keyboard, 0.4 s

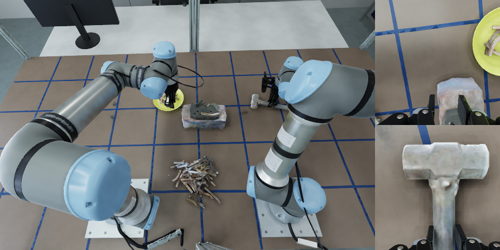R 452 951 676, 0 100 0, 23 0 97, 29. L -90 755 545, 0 100 0, 17 0 99, 30. Camera 975, -2 87 49, 100 3 0

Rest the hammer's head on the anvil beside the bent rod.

R> f1 x29 L> a2 x1
